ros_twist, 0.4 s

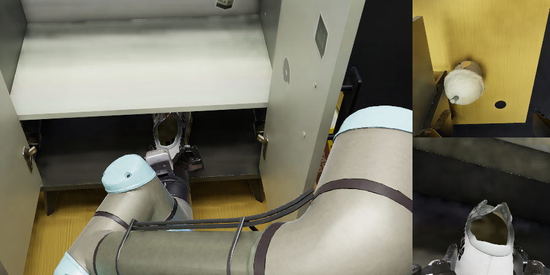R 600 -41 174, 96 -1 -29, 5 -98 21, 63. L 375 412 408, 46 -1 -89, 3 100 1, 88. Camera -121 -54 1001, 67 -6 -74, -10 -100 0

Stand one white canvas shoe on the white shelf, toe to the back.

right_twist: {linear: {x: 0.002, y: 0.000, z: -0.008}, angular: {x: -0.01, y: 0.01, z: 0.00}}
right_gripper: {position: 0.087}
left_twist: {linear: {x: 0.000, y: 0.000, z: 0.000}, angular: {x: 0.00, y: 0.00, z: 0.00}}
left_gripper: {position: 0.088}
